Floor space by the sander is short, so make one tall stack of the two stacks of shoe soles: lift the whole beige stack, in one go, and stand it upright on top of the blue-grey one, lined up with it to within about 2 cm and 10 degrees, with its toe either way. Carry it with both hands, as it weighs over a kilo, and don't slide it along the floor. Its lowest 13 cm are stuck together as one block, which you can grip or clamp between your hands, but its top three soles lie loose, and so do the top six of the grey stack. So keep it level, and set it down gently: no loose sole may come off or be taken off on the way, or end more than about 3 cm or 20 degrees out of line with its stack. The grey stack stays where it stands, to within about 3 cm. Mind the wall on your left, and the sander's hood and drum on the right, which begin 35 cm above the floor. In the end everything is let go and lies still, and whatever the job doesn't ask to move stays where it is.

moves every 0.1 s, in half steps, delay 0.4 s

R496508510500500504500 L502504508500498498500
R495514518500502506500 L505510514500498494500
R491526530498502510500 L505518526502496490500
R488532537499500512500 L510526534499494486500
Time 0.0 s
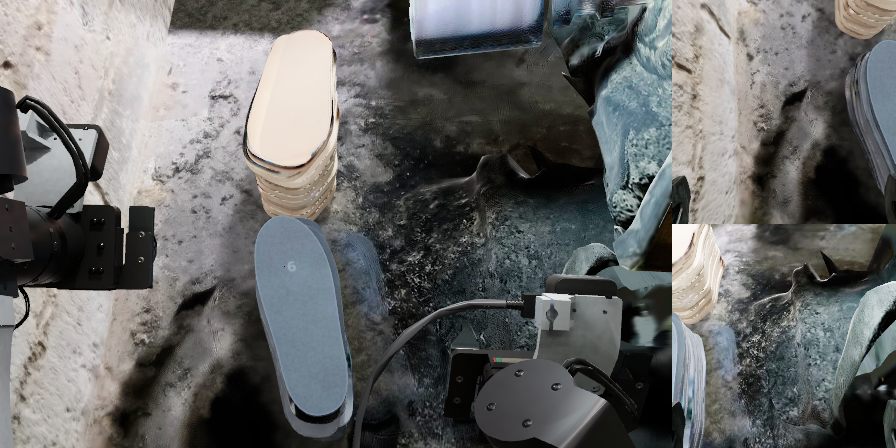C560 R539630297502554584600503496098 L444630319500589547600501497098

R482542545497498516500 L516534541499494480500
R476550551495496518500 L518538545499492476500
R473558559493496522495 L522542551499490470500
R469564565493496526495 L525544555498488466500
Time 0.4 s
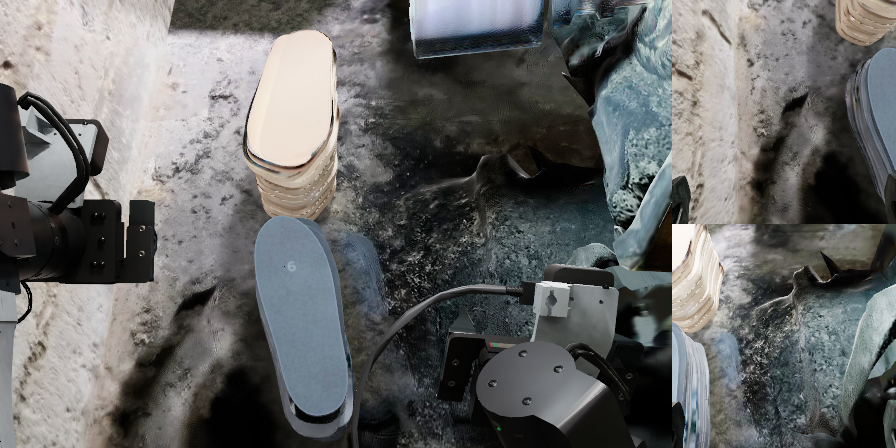C560 R538632301502553585599508492098 L444631321501588548600500498098

R465568570493496530495 L527548559500488462495
R463570574492498536500 L529552561500486460495
R463574578492500542500 L529556565500484456500
R462574582492504548500 L529558567498482452500
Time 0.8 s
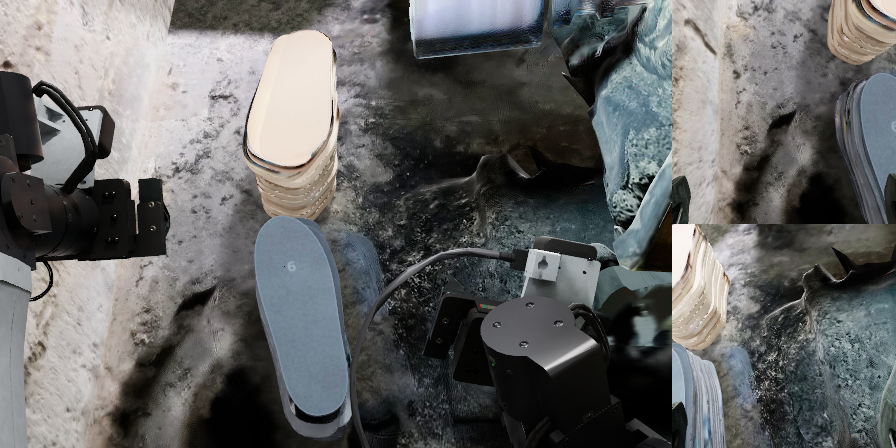C560 R536639312499553585597519489095 L445636329507587549600491502098

R460578582490504552495 L529562569498482448500
R460574586492506554495 L529564571497480444500
R460578588491506558495 L529568573497480442500
R460580590491508560500 L529570571495478438500
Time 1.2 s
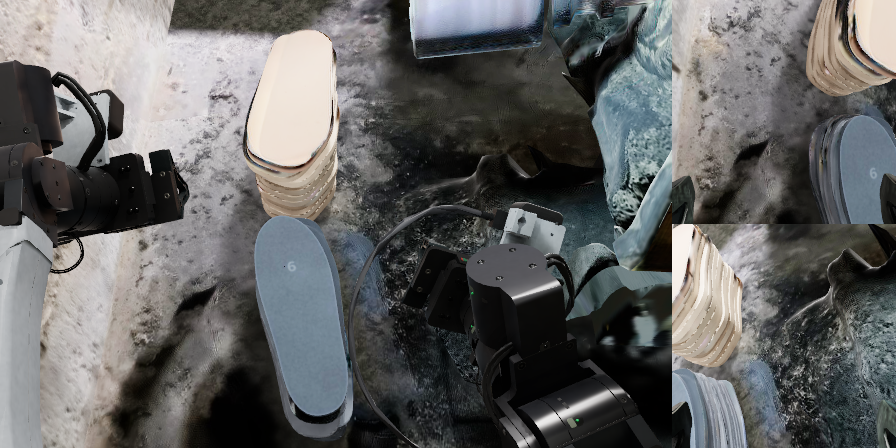C560 R531651327492554584592535486091 L448644341518583553596474508094

R460578590489508563500 L527574571493478436494
R460576590489508565500 L527576571493478434494
R458568592489510567495 L525578569493478434500
R456550600493510566495 L527580567491480434500
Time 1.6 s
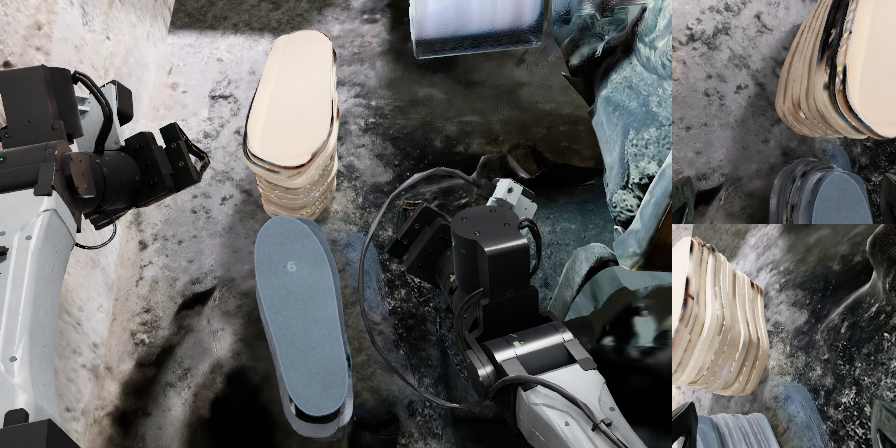C560 R525663344482550585579559482085 L451654356532574559586452514094

R457534604497510566500 L525582563489480434500
R459532602497512564500 L525582561487482435500
R462530596495510562500 L525582555485484439500
R464530592495510560500 L526580551485486441500
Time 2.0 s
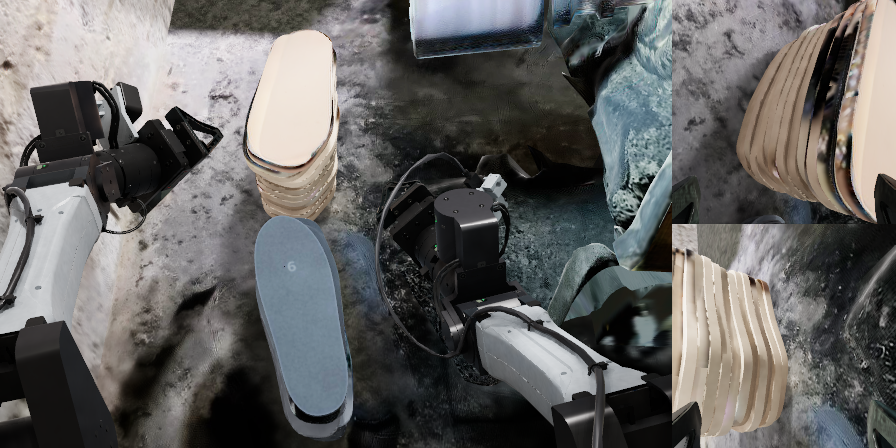C560 R520677357474548584560576475082 L454663369543562565571432519088

R468522584496510554495 L526576545485488445500
R471518577498508550495 L526572539486490449500
R477512563500506542500 L527562531486492457495
R478508553500506534500 L525548527486494463495
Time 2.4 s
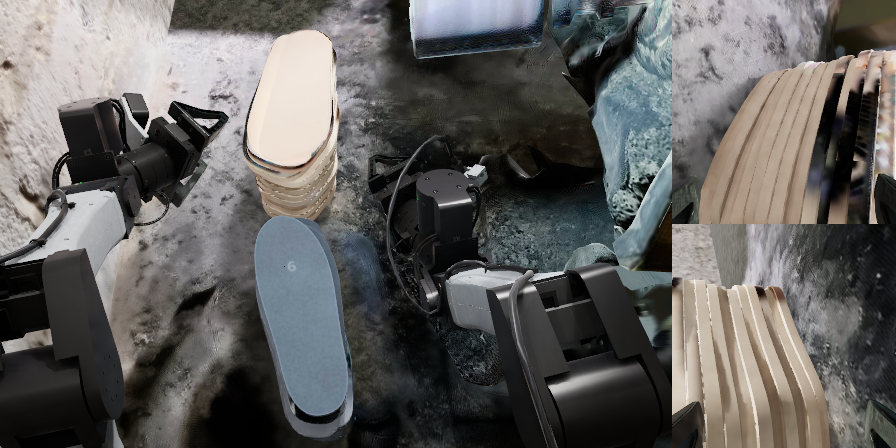C560 R513687375465539585528591470080 L455676385552544573544413522088

R486500535499502522500 L519526517491498474500
R491490522503500514500 L515508511493500484500
R493484514504500508500 L512492509500502492500
R493486512504498506500 L510488510504504496500
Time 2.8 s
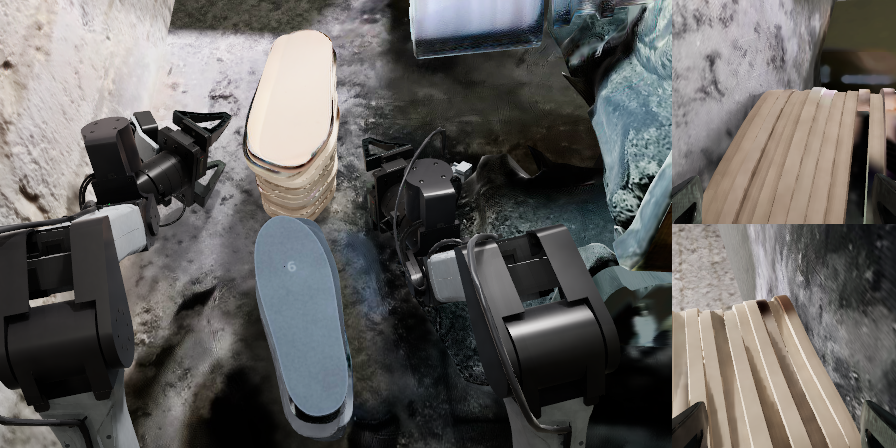C560 R509692386462532587507595468075 L456686392554534577524406525085

R495488512504498504500 L510488510504504496500
R495488512506498504500 L510490510504504498500
R496492508 L510494506
R498498504 L508500502
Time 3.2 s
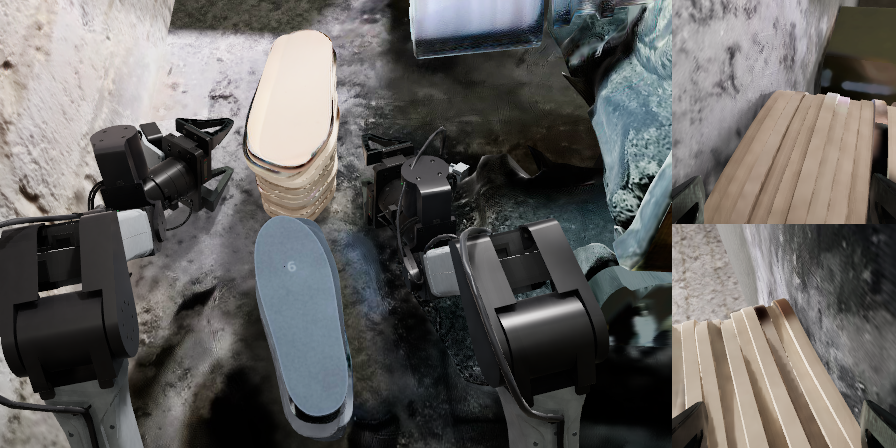C560 R508693389461531587498594466075 L457690393555533576514406531083

L504504500
hold
hold
hold
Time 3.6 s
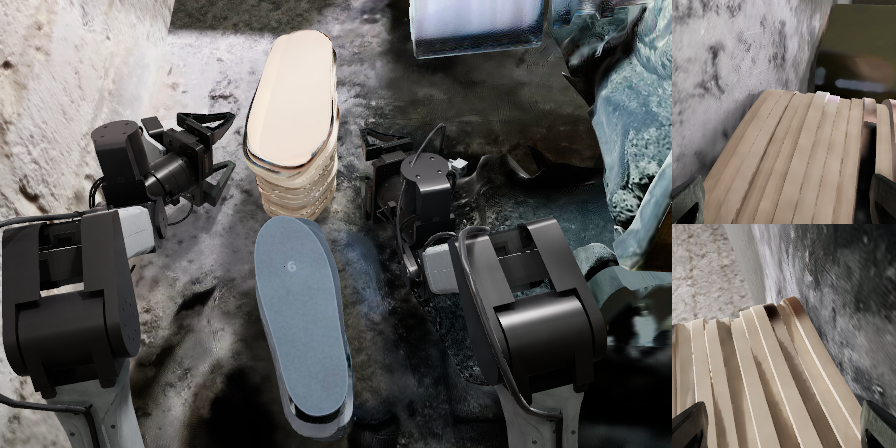C560 R507692390460528587497595468075 L459689394556532576514405529083

hold
hold
hold
R490492504502498504500 L514506501498504498500
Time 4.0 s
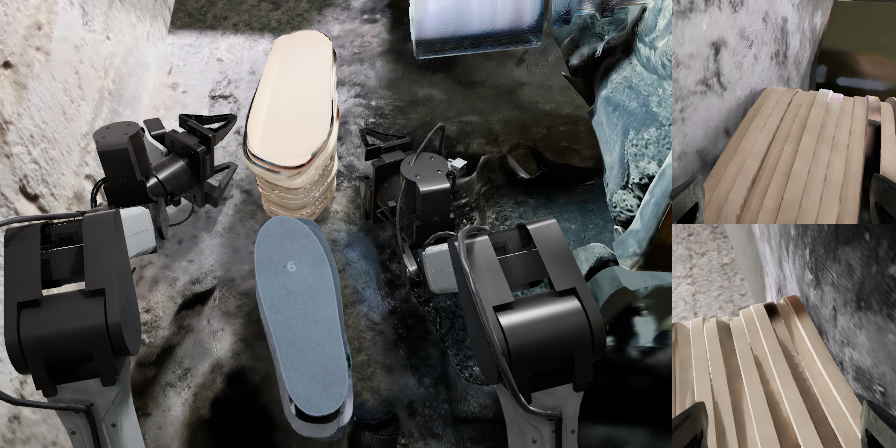C560 R507692390460528587497595468075 L459689394557532576513405529083

R478486507504496508500 L528510503498506494500
R466488506502492510500 L540512500496510494500
R458496502500488508500 L544510496494512494500
R458500498498488506500 L538504494496510494500
R456502496498488504500 L530502497498508496500
R460500494498488502500 L524504495496508496500
R464502494498490502500 L520504497498506496500
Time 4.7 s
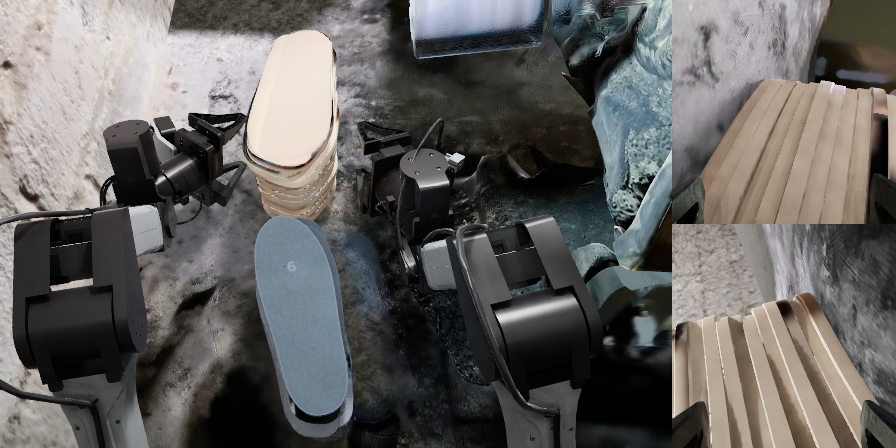C560 R506690392458524587494595470075 L463690394560531574513405529083

R461504488498488500500 L524502493498508496500
R457506482498486500500 L534502488498512496500
R426496467500474502500 L567492475500524494500
R398484455502462504500 L596484464502538492500
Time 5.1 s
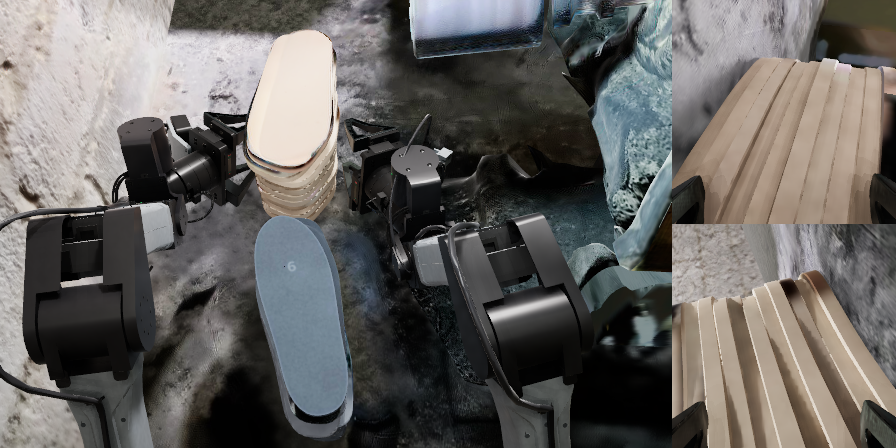C560 R501689393454523586493595471075 L468690394564530571513405529083

R373448446512452507500 L616456457509552488500
R347412437520442509500 L638428450515566483500
R351390439523442511500 L636410450517570481500
R353368441527444515500 L632390450521572479500
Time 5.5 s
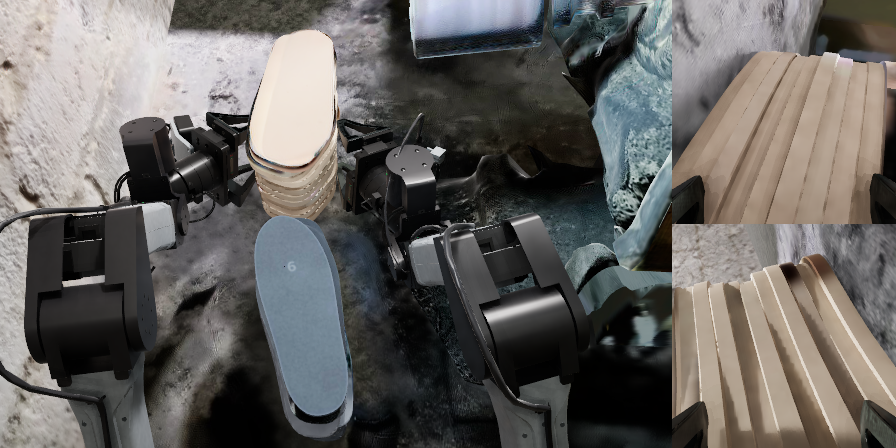C560 R499689392451522584493595471075 L469690394565530570512405529083

R353354437525444515500 L630376448519572477500
R351340435525444515500 L626362444519572475500
R353320431525444515500 L626342442521570475500
R353304429527444515500 L625326440523566475500
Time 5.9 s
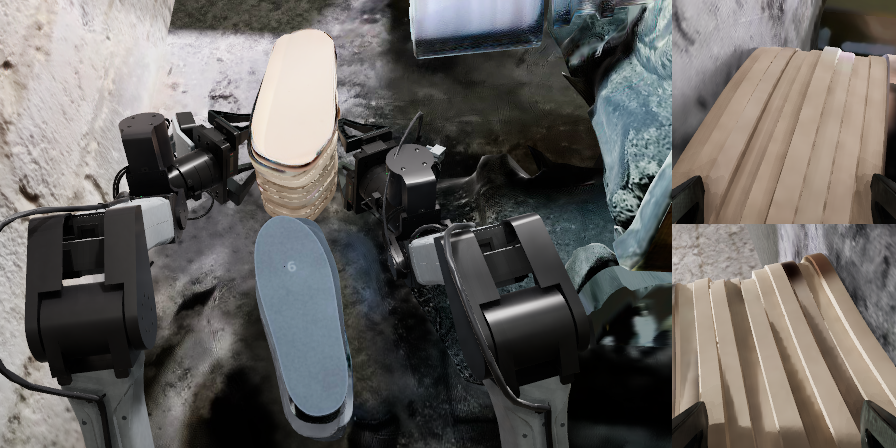C560 R498689392451522584495596472075 L470690394567531568514405529083

R353290429531444517500 L623310440527562477500
R353276429533442519500 L621294440529560479500
R351264429535442520500 L621278440533558478500
R353254427537442520500 L621266438535558478500
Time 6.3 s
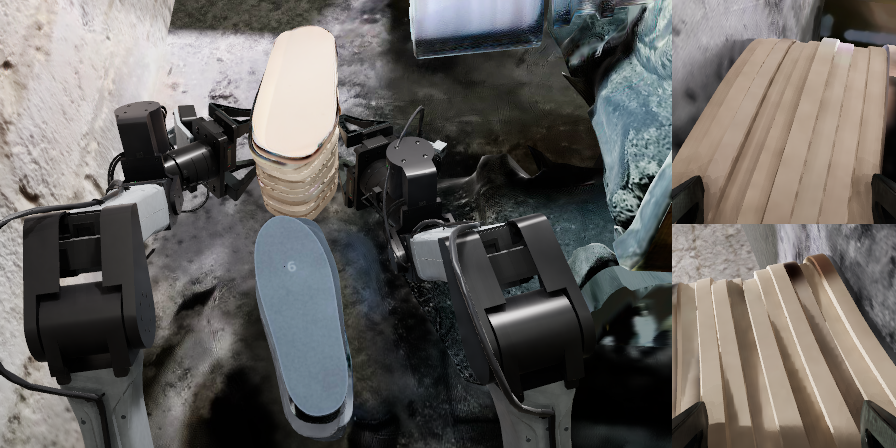C560 R499687392451525584496595469075 L470688394572532562515406532084

R352252425539442520500 L621264436537558480500
R354258420537442520500 L621268432535558480500
R354266415535442520500 L621274424535558480500
R356272406533440521500 L622280418533558480500
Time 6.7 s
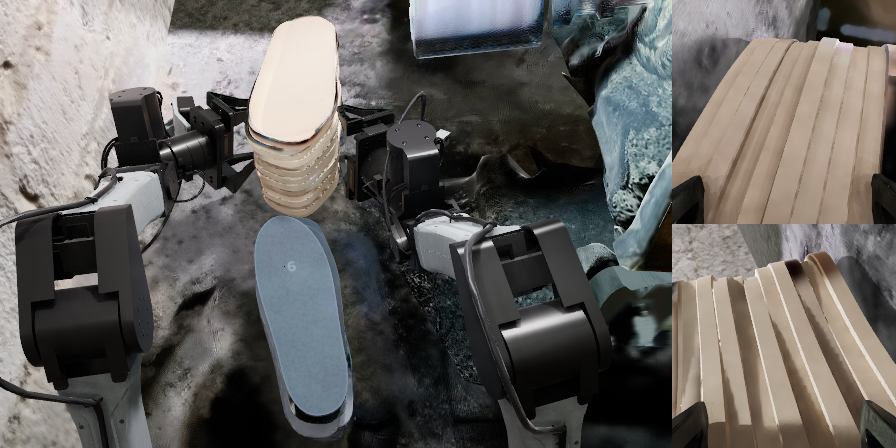C560 R499680392452528583497594466075 L471682394573533560513407535083

R355280392533438521500 L622288402533556480500
R356284380533438521500 L621290390535556480500
R358298364533436521500 L618302373533554480500
R361318348529434519500 L616326355529554481500
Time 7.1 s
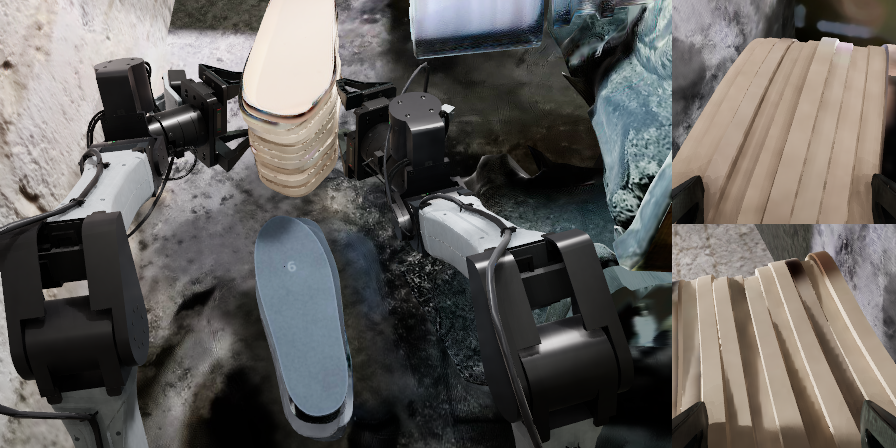C560 R499669393452527583497595468075 L470671395573532560513407533083

R366350330525434517500 L611358341523552481500
R370374320521434515500 L609386333517550481500
R375392311519434515500 L602404323515548481500
R379396307521432517500 L598408319517544483500
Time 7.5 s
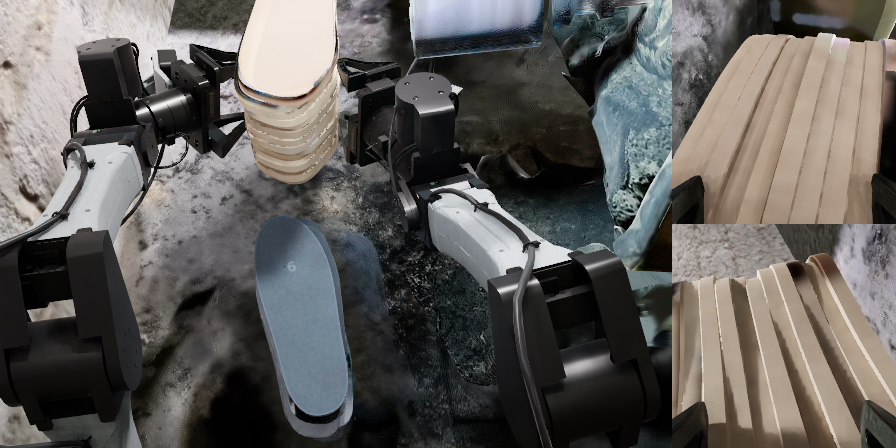C560 R500655389451523584497596472075 L471656390573529562514405528083

R385396301521432517500 L594408314519542483500
R391398297523432517500 L588410314519540483500
R397400292523432519500 L584416310519540483500
R400408290521432519500 L578422312517538483500
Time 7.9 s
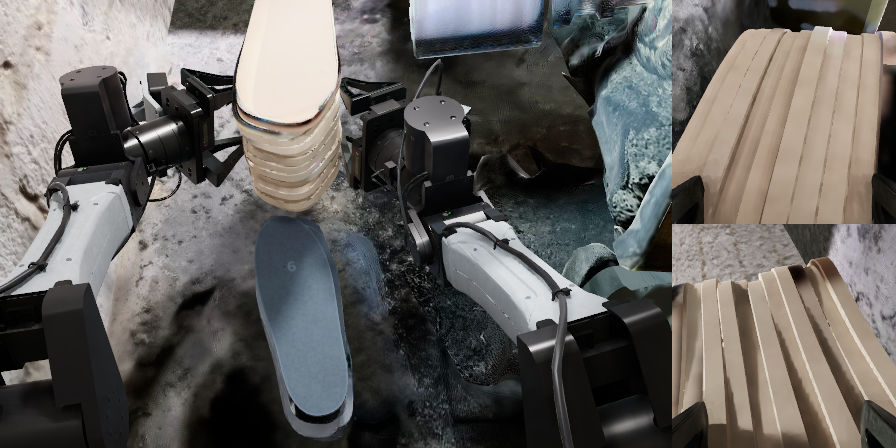C560 R500652377449524583498596471075 L471653378572528563513405528083

R405414294519432519500 L574430314517536483500
R409420298517432517500 L570436319515534483500
R413428306515434517500 L568444329513536483500
R418434314515436517500 L567450337513536483500
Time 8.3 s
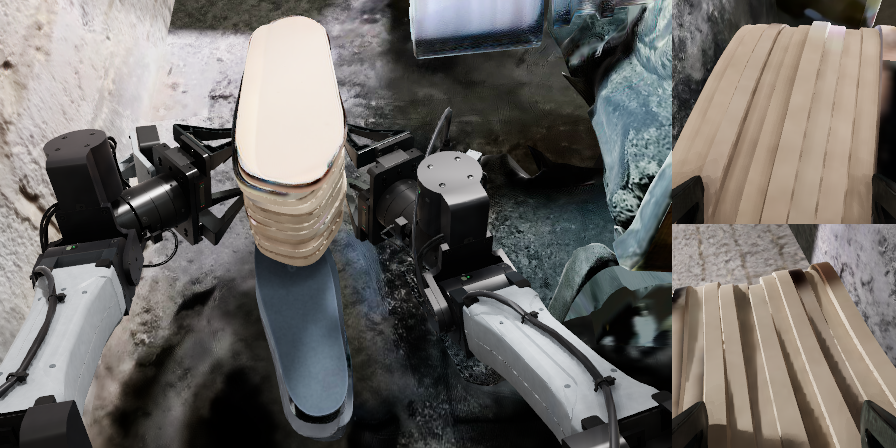C560 R501651357445523580499596471075 L472651355569528566512405528083

R420440327513438517500 L565456353513538483500
R423446339513440517500 L564462365513538483500
R423456357513442517500 L563472385513538483500
R424464371511442518500 L563482397513540483500
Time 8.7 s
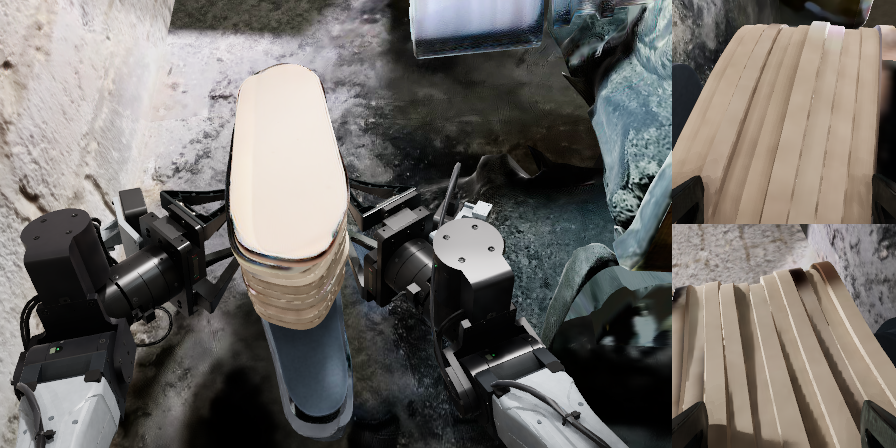C560 R501649337440522577500596472075 L472649334565527571511404527083

R423470387511442518500 L562488415511542483500
R423472399509442518500 L563490429511544483500
R422472409511444520500 L563490439511544483500
R422470413513444519500 L561488443513544483500
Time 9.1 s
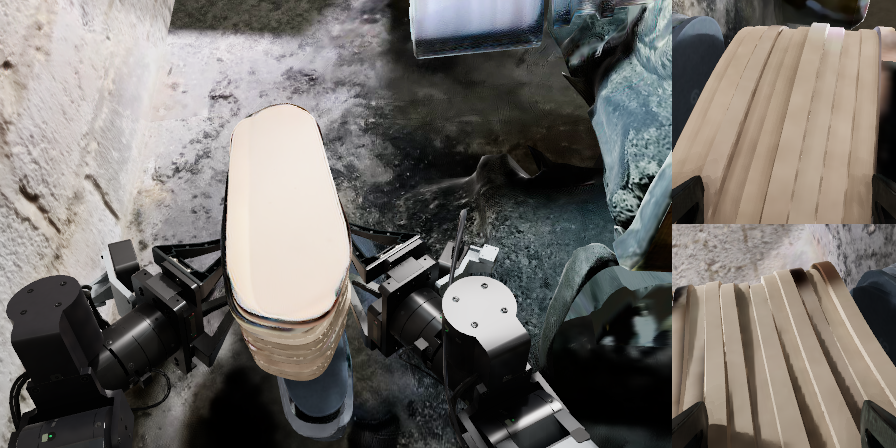C560 R501650325438521576501596474075 L472650321562527573510404527083

R420472418509444518500 L560486445511542483500
R420476420505444516500 L560486447507542484500
R424482421501446514500 L556490449505538484500
R429490425499450512500 L552492456503536484500
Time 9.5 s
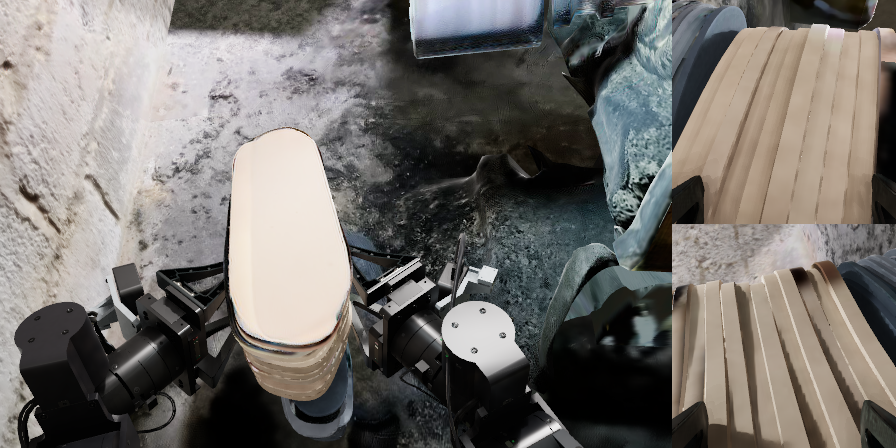C560 R501654322438521575501596473075 L472655318562527574509404528083

R443504437494460508500 L540502462499526486500
R458518448490470506500 L527514471493516488500
R472520461490480504500 L515516479494508490500
R489518476490492504500 L503516488494500494500
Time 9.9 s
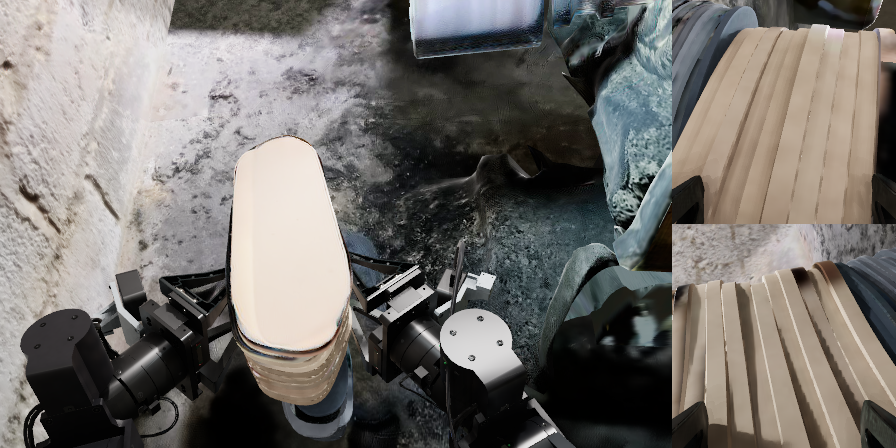C560 R501657322438522575501596473075 L472657317562528574509405528083

R503512482492496504500 L487512489496494496500
R519510487494498504500 L473512487496488498500
R535504472496496504500 L465506472496486500500
R544500460 L458500458498484504500
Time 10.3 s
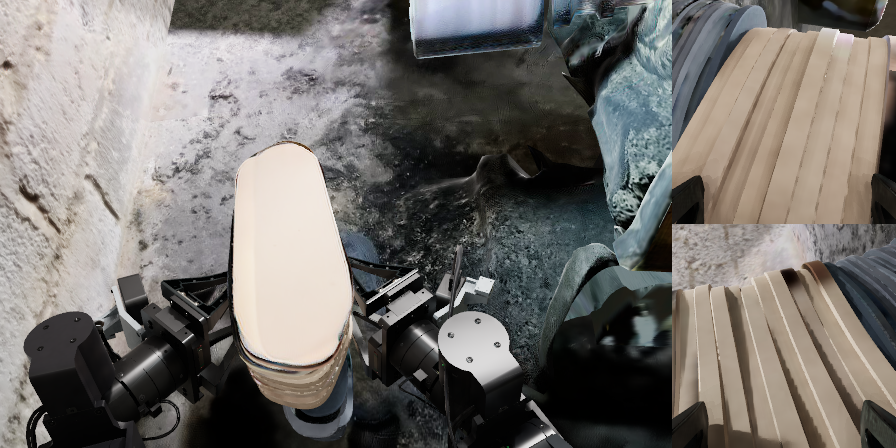C560 R501659321438524575502596471075 L472659317562529573509405530083

R538496446 L468486451506488508500
R528494445500494500500 L478472453512492509500
R514502459500494498500 L489470470514498509500
R507512476 L495480486512502509500
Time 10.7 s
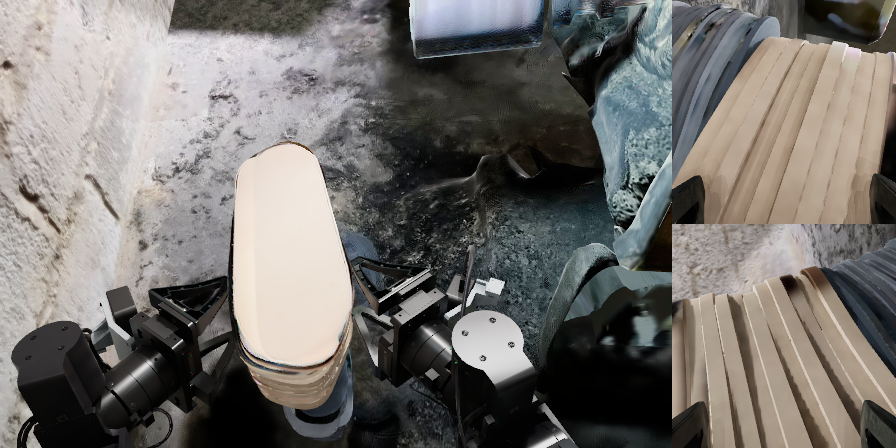C560 R505658320438524575499595469075 L469660314558532575504407536083

R501522486 L500488494510504508500
R501522488 L498494496508502506500
R503522488 L498494496506500504500
R503522488 L496496496504498504500
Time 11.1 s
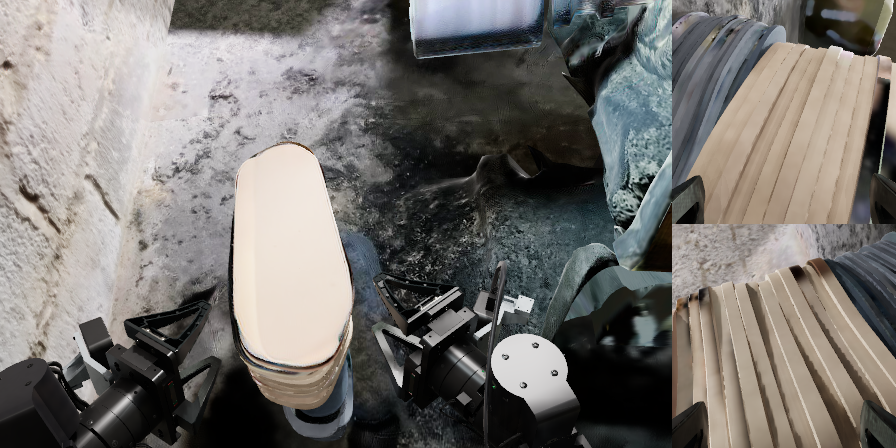C560 R509654314436522574498595469075 L465658308553532579504406535083

R502516492 L498496496
R502510496
R500506498
hold
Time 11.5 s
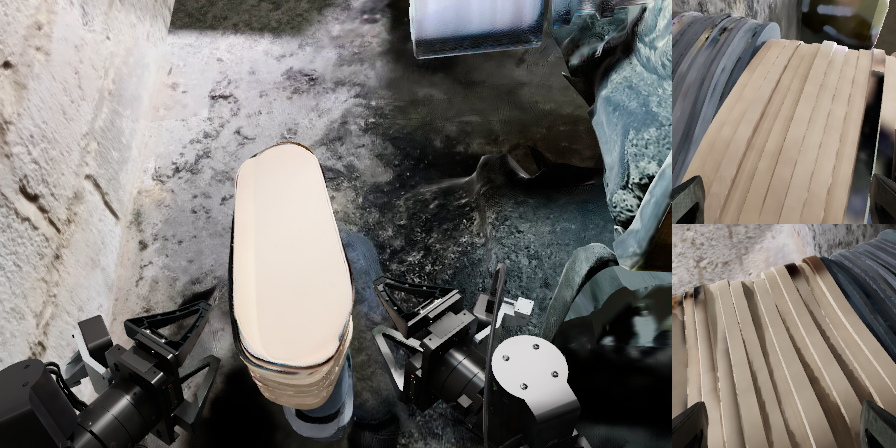C560 R509655313436523573499595469075 L465657307553530579506406533083

hold
hold
hold
hold
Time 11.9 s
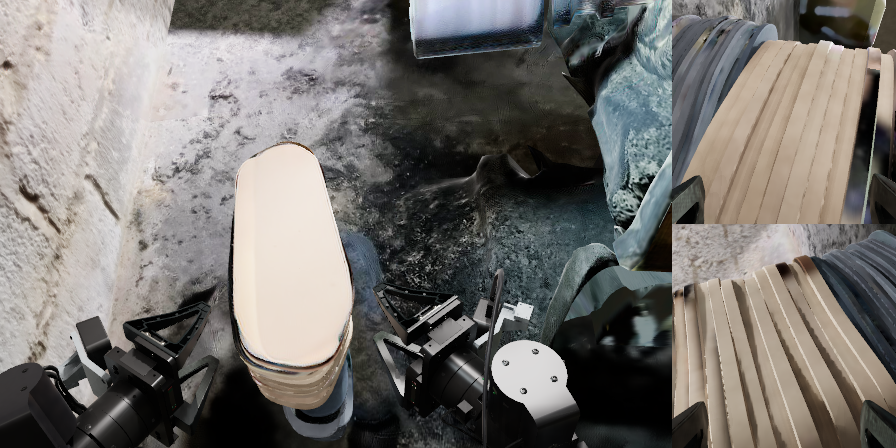C560 R509657313436524573500595469075 L465657307553530579507405532083

hold
hold
hold
hold
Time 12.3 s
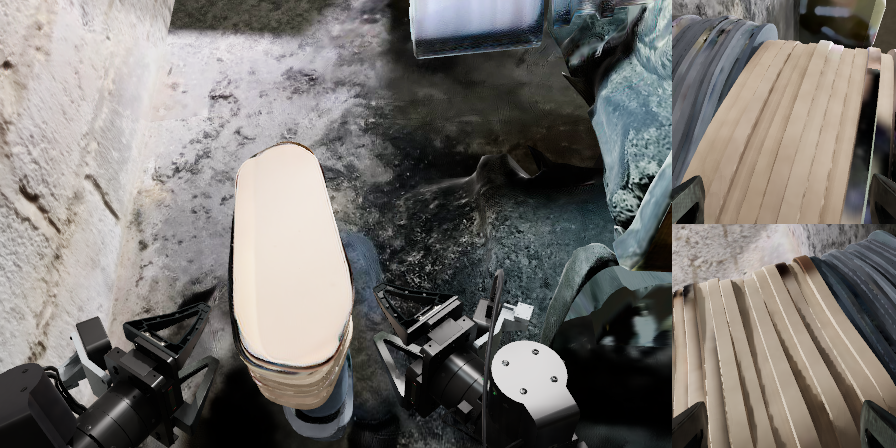C560 R509657312436524573500595469075 L465657307553530579507405532083

hold
hold
hold
hold
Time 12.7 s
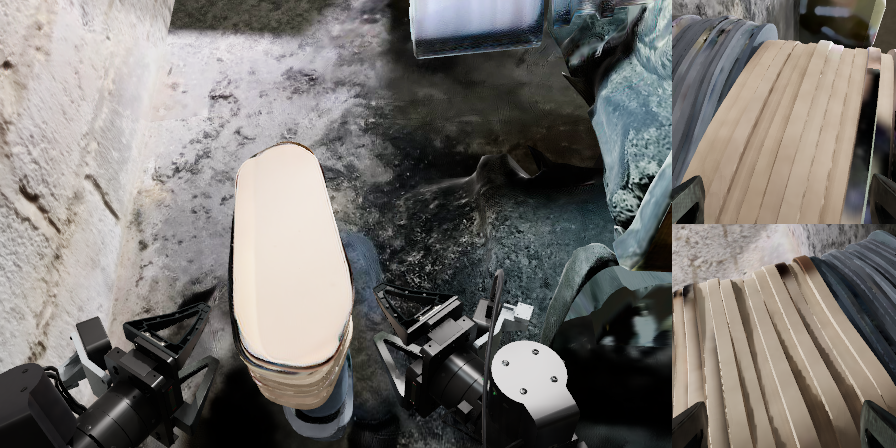C560 R509657312436524573500595469075 L465657307553530579507405532083

hold
hold
hold
hold
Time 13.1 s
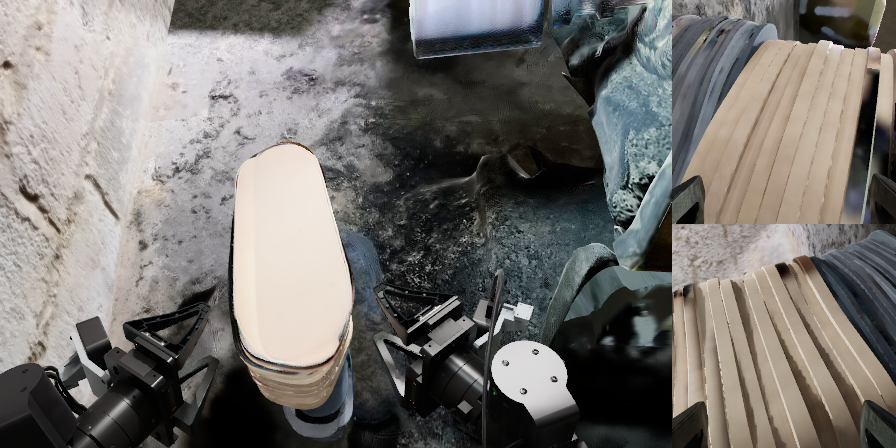C560 R509657312436524573500595469075 L465657307553530579507405531083

done
